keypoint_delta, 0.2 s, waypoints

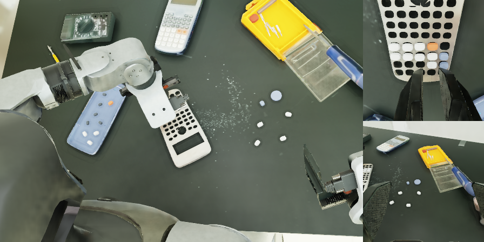R 79 540 154, -27 27 92, 96 2 28, 82. L -220 680 297, -1 100 -1, -91 -1 -40, 15. Camera 702, -24 91 34, 97 25 0

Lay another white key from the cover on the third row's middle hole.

R500500500 L498493501496500498504500501
